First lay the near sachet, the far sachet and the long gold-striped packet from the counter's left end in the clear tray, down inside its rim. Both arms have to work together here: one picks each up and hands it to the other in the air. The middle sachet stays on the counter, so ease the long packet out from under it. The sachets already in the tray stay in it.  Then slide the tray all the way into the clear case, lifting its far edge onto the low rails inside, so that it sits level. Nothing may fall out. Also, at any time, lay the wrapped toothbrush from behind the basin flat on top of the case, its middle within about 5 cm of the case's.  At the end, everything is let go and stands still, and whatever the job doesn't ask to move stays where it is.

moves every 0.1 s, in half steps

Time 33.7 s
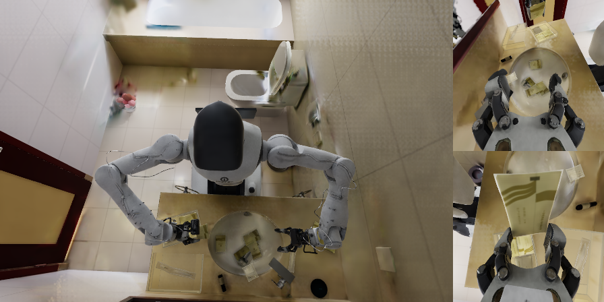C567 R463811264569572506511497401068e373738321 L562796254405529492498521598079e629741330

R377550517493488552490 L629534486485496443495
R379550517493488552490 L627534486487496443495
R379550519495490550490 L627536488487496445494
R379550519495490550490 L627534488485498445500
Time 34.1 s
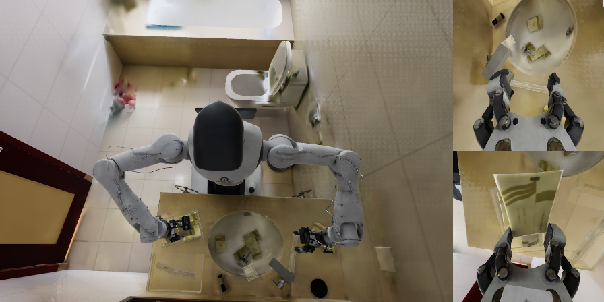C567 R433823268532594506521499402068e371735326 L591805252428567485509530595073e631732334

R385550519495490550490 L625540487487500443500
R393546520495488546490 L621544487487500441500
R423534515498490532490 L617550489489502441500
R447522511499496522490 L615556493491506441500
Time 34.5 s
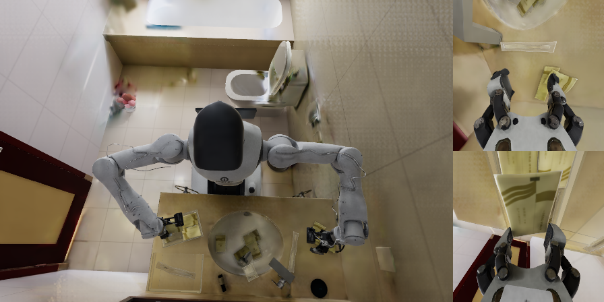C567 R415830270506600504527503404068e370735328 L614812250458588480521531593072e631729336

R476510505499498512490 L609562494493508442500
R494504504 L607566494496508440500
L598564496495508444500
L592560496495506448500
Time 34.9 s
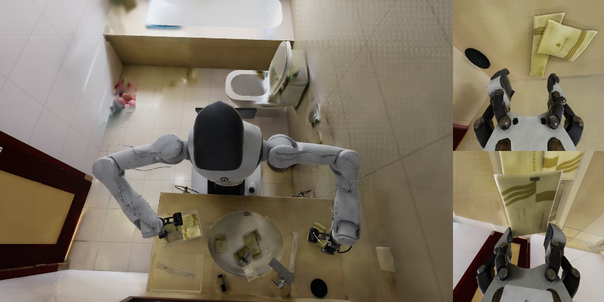C567 R411831271501600504527504404068e370735328 L640825248503597477539521590072e631732335

L568544500496504462500
L542530501497504478500
L520514499499502490500
L506506500
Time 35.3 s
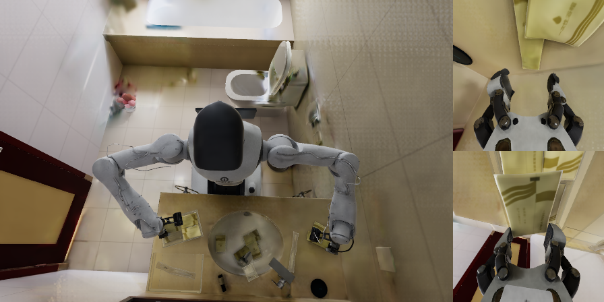C567 R411831271501600504527504404068e370735328 L647830248516595475544516589072e630735334

hold
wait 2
R500508500 L500508498506500502500
R500518500 L500516498514500505500
R500534502 L500526494518500507500
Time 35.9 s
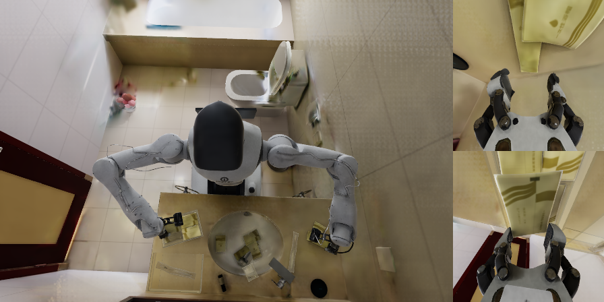C567 R412833270501600503528503404068e370735328 L648833248514597482544510589072e629738331

R500540502 L502532492518500507500
R500534504 L500526494514500505500
R498524504 L500520494508500502500
R498520504 L502518496506500502500
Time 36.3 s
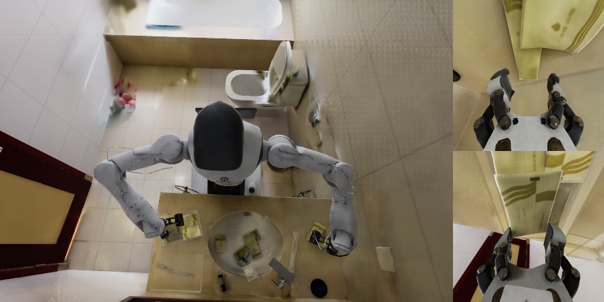C567 R412838270501600504528503404068e371737325 L648839248511599491544503590072e627743325

R500518502e505490488 L500518496
R500516502e505486486 L500514496504500502500
R496508498 L500510498
R496504498 L500508496
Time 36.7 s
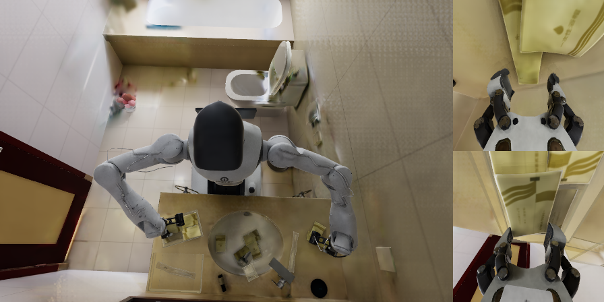C567 R412841271501600504528504404068e372735323 L648842247510599493544502590072e625745322

R498506500 L500510496
R498506500 L500512498
R500506500e503488490 L500506498e500494494
Re503484490 L500504500e500490494
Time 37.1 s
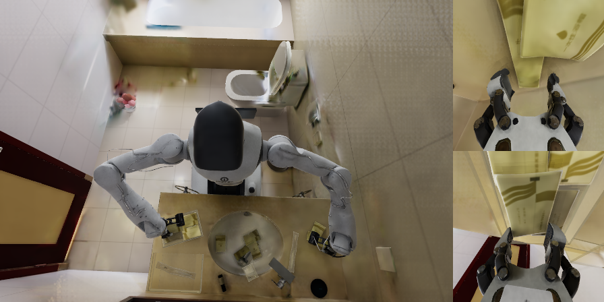C567 R412842271501600504528504404068e372735323 L647844247510599493544502590072e625746321

L504500498
R498498498498500500514 L504498498500500500461
R498500500500500500513 L502498498500500500461
R500500502500500500511 L500498498498500500473
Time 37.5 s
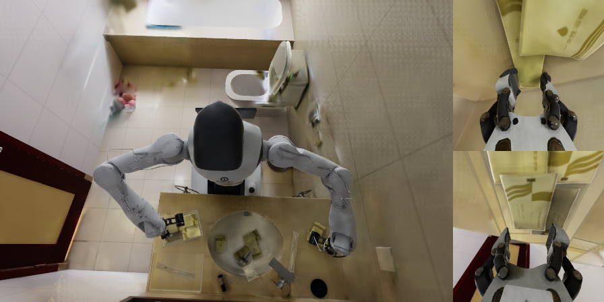C567 R411842271501600504528503404079e372734322 L648844247510599493544501590043e625745321

L500500498498500500490
L500500500500500500491
L500500500500500500491
hold
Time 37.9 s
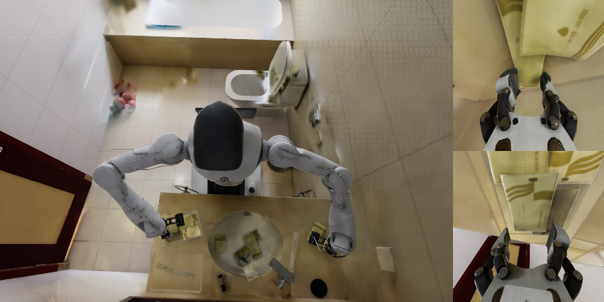C567 R411842271501600504528503404079e372734322 L648844247510599493544502590043e625745321

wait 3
Re502490494
Re502490494
hold
R500490498 L500496498
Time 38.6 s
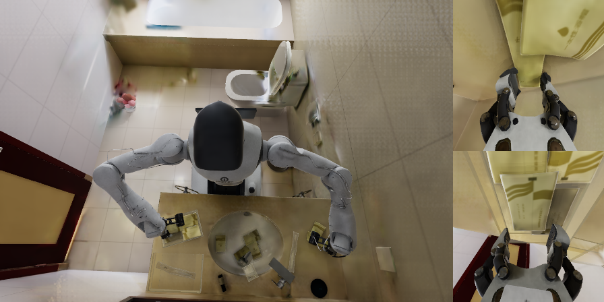C567 R411842271501600504528503404079e372733322 L648844247510599493544502590043e625745321

R500480500 L500492498
R504456496500502498500 L500484496
R508438494500502496500 L500478492
R535426486499502486500 L499480482
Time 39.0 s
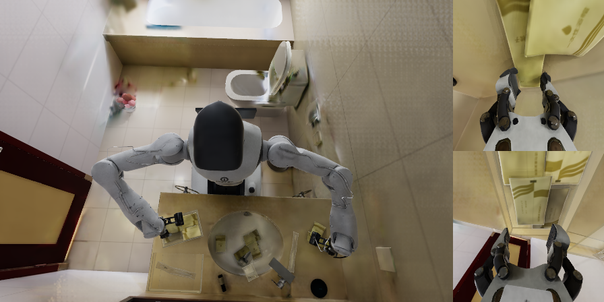C567 R413833271504600506527504404079e371731324 L648841246510599493544502590043e625744320

R559422484499504476500 L497484476
R585420479502504466500 L494492468
R602422476504506460500e507472482 L490498463
R610422475505506458500e511472477 L486500461
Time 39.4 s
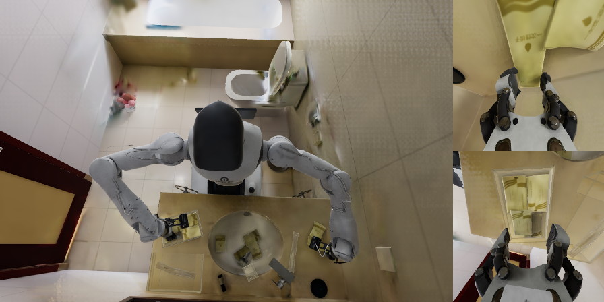C567 R433818269529595508525501403079e371727324 L646840240510599493544502590043e623745316

R606424474503506458500 L486498461
R606424476503506458495 L482486469502500504490
R606424476505506458495 L477474479502498508490
R608424476507506458500 L474454492501496516490
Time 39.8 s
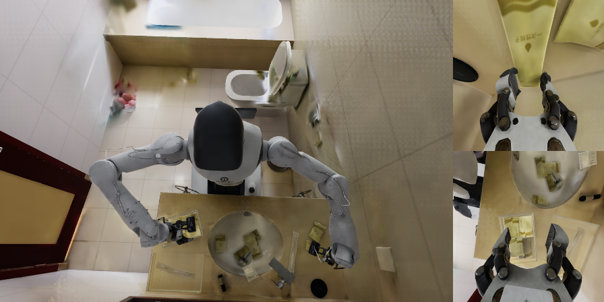C567 R453805265554583510521498402076e373725320 L643838235507600494544502590043e620746311

R607426478507506458500 L468440504501496522490e517460509
R607426478504506460500 L455430509498496530490e525454524
R607428478506506460500 L439428512496498534490
R609428481507506458500 L413426511492498538490
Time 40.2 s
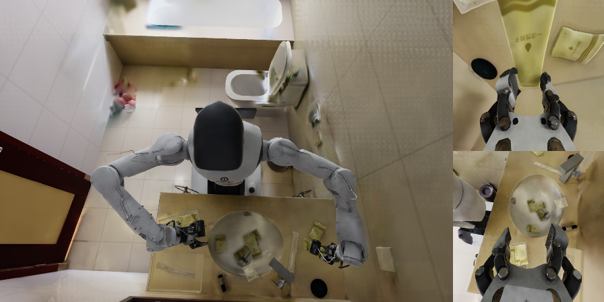C567 R480787261580559510515496401075e378725312 L630824237482598492539514591043e625738317

R607428480507506458500 L395426512492498542490
R603432482506504460500 L385428515491498544490
R599436482504504462500e531526458 L387432517491496544490
R571456488504504474500e524526469 L385442519497498544490
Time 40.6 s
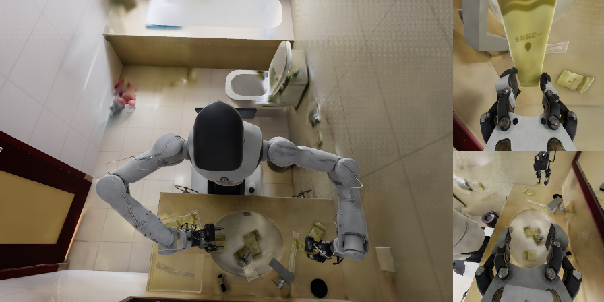C567 R501773258593535509511496401075e383728304 L607810240452587486529531591043e629734325

R549470493503502482500 L381452521503498544490
R522488493502502492500 L373464520511498545490
R508498496 L372472522515498545490
R500504496 L368476522515498547490
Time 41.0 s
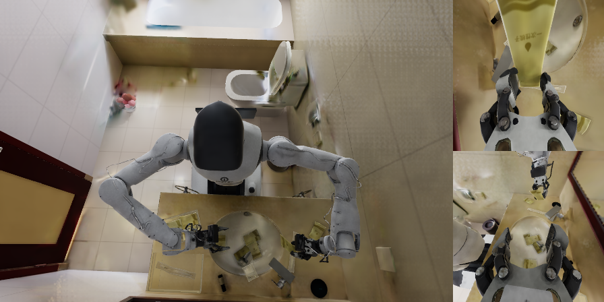C567 R506770258595529509510497401075e385730302 L581802244426567490515531594043e629736326

R498504496 L370476524515498547490
R498504496 L368478524515498547490
R500504496 L368478522515498549490
L368478524517500549490e485528475
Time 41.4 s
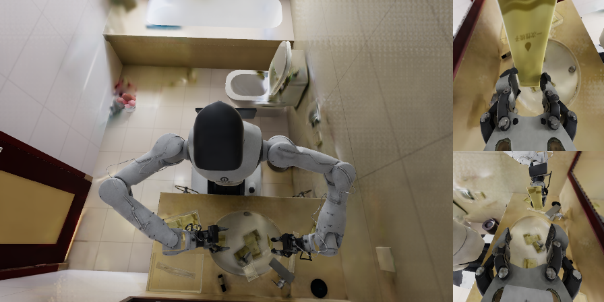C567 R505770257595530509510497401075e385730302 L553797248407537493503524597043e627742323

L368478524517500547490e482532473
L368478524515498547490
L366474524515498549490
L372480526517500545490
